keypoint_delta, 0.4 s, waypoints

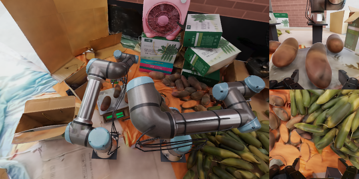R 525 795 356, 0 100 0, 14 0 -99, 84. L -130 1097 728, -5 34 -94, -100 0 5, 88. Camera 1211, 2 84 54, 100 -2 0

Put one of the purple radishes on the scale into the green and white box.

R499500500502500504502500495 L500500491540500498460499502
